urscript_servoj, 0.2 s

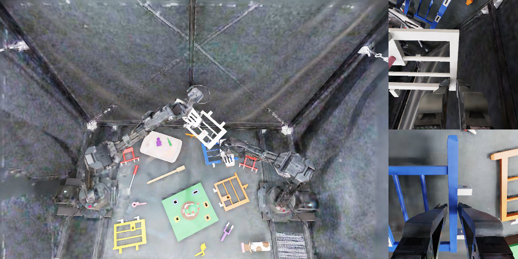R joints -37 8 24 3 60 130, 203 -184 60, -6 -1 -100, -98 -19 7, 12. L joints 31 22 -42 5 66 -16, 323 -39 348, 41 -55 -73, 72 69 -11, 9. Camera -197 -1 1249, 44 -2 -90, 2 -100 3
servoj([-0.6412, 0.1331, 0.4168, 0.0478, 1.0498, 2.2679]) # right
rq_move(209) # right
servoj([0.5479, 0.3918, -0.7404, 0.0956, 1.1581, -0.2854]) # left
rq_move(218) # left

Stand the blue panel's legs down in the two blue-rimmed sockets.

servoj([-0.6979, 0.0099, 0.4386, 0.1246, 1.1173, 2.2027]) # right
rq_move(255) # right
servoj([0.5716, 0.3660, -0.6534, 0.0794, 1.2136, -0.2438]) # left
rq_move(255) # left
